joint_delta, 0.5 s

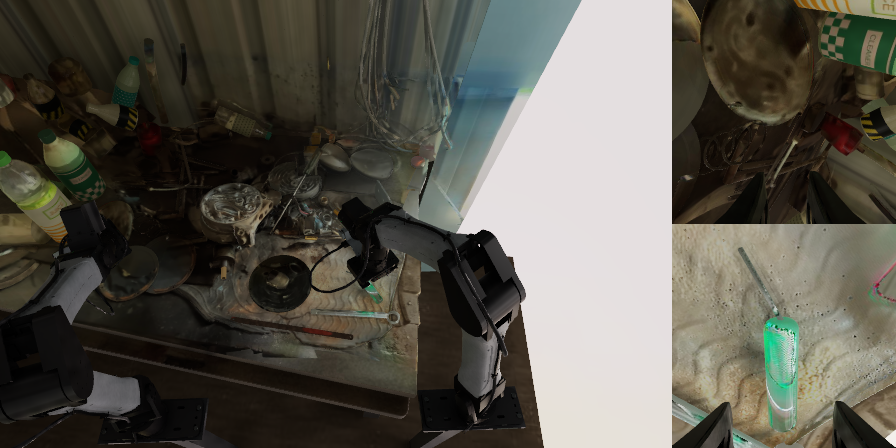R joints 33 108 75 -56 0 3, 288 -140 65, 2 1 -100, 51 -86 0, 50. L joints 16 82 48 -5 -9 -107, 382 469 157, 69 36 -63, 47 43 77, 22. Camera -149 -49 940, 56 -1 -83, -3 -100 -1

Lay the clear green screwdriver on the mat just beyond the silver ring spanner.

R417291447440490420499 L500500500500500500501
